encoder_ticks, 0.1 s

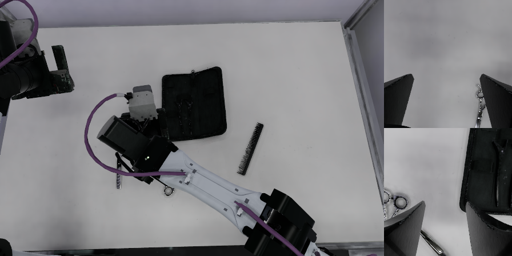R joints 56 132 110 -34 32 39, 360 116 76, 71 10 -69, 14 -99 -1, 53. L joints 3 103 96 -45 -3 -3, 448 342 186, 60 9 -80, 14 -99 -1, 87. Camera 152 0 761, 29 0 -96, -2 -100 0
2690,3546,3295,1660,2417,2494,53,2085,3225,3135,1532,2019,2011,87

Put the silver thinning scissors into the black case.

2758,3595,3374,1612,2486,2549,54,2086,3229,3156,1533,2027,2020,87
